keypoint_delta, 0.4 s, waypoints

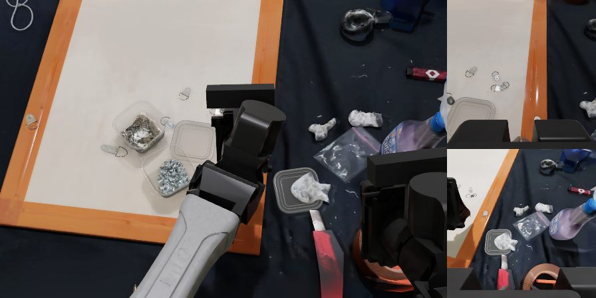R 200 673 202, -9 70 71, 99 -1 13, 28. L 32 780 360, 4 65 76, 100 -6 -1, 2. Camera 836, 0 91 42, 100 0 0

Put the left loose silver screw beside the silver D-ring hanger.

R500500500496500499505500500 L506518507499498502508497503
